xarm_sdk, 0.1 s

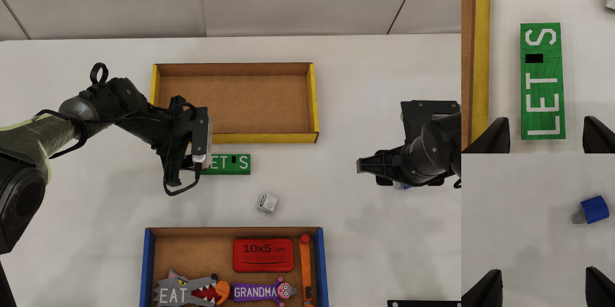R 268 -270 128, 17 0 -99, -1 -100 0, 49. L 333 64 64, 0 -51 -86, -100 1 0, 47. Camera -9 -11 857, 40 2 -92, 0 -100 -2
right.set_servo_cartesian([268.0, -269.9, 128.5, 179.9, -9.5, -0.5])
right.set_gripper_position(419)
left.set_servo_cartesian([333.1, 63.5, 64.0, -179.9, -30.7, -90.4])
left.set_gripper_position(400)

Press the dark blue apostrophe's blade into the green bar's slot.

right.set_servo_cartesian([270.5, -273.3, 123.2, 178.0, -8.1, 12.6])
right.set_gripper_position(418)
left.set_servo_cartesian([326.7, 92.7, 74.4, -184.7, -25.9, -76.7])
left.set_gripper_position(405)
